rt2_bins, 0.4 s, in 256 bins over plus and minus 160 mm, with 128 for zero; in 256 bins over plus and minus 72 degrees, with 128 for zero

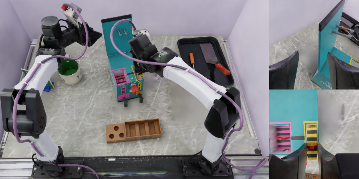R 376 -28 221, 67 18 -72, 25 -97 -1, 20. L 493 157 303, 69 -72 -10, -68 -68 26, 52. Camera -174 22 975, 50 -3 -87, -2 -100 3

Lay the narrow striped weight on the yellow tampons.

0 127 127 123 127 128 128 255 129 128 128 128 128 128 110
